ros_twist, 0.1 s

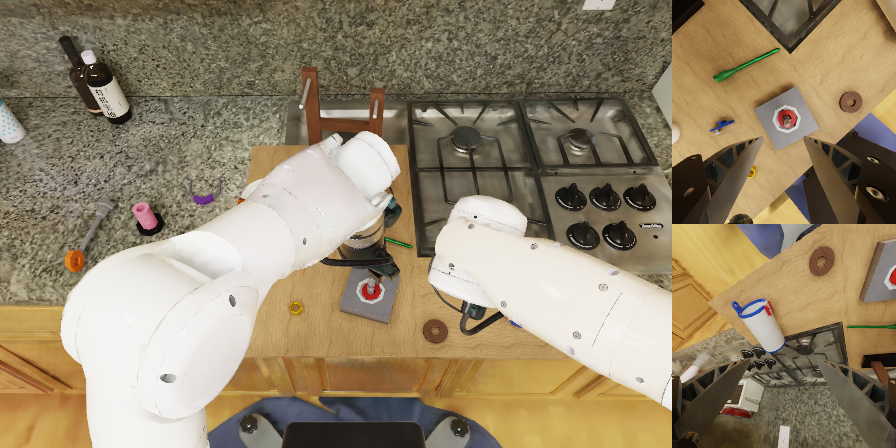R 379 -228 217, 42 -34 -84, 46 88 -13, 84. L 408 -19 133, 8 -9 -99, -70 -71 1, 49. Camera -3 -2 877, 57 4 -82, 3 -100 -3

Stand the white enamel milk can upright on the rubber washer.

right_twist: {linear: {x: 0.016, y: -0.030, z: -0.055}, angular: {x: -0.35, y: 0.11, z: 0.23}}
right_gripper: {position: 0.085}
left_twist: {linear: {x: -0.027, y: 0.120, z: 0.025}, angular: {x: 0.02, y: -0.01, z: -0.02}}
left_gripper: {position: 0.050}
